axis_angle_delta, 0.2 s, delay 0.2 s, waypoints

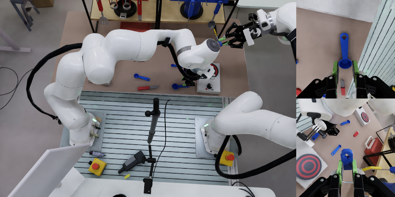R 347 -339 280, -13 84 -53, 58 50 64, 21. L 222 -187 69, -3 18 -98, -99 -16 0, 31. Camera -303 9 1130, 36 1 -93, 4 -100 1

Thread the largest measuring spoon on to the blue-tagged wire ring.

right position: 0.0 0.1 0.0; rotation: 0.43 0.35 0.83 0.5; gripper: 0.0
left position: 0.0 0.5 -3.5; rotation: 0.44 -0.41 -0.79 0.4; gripper: 3.1
